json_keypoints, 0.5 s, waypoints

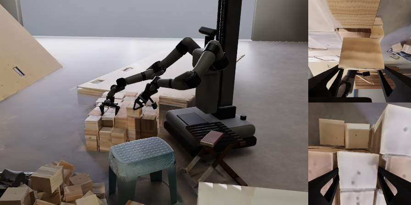R 611 -225 220, 17 27 -95, 90 -43 4, 88. L 447 -109 308, 53 -33 -78, 52 86 -1, 81. Camera 972 1779 1050, -31 -89 -34, -95 33 0
{"right": {"points": [591.4, -256.8, 333.9, 562.7, -201.5, 217.9, 660.0, -248.4, 221.9]}, "left": {"points": [384.2, -69.0, 402.3, 473.6, -65.3, 307.7, 421.1, -151.9, 308.9]}}

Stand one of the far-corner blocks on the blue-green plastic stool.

{"right": {"points": [594.6, -249.3, 420.5, 583.6, -203.6, 305.1, 644.8, -232.1, 307.7]}, "left": {"points": [391.7, 85.6, 472.2, 470.0, 94.8, 376.8, 453.9, 36.7, 377.1]}}
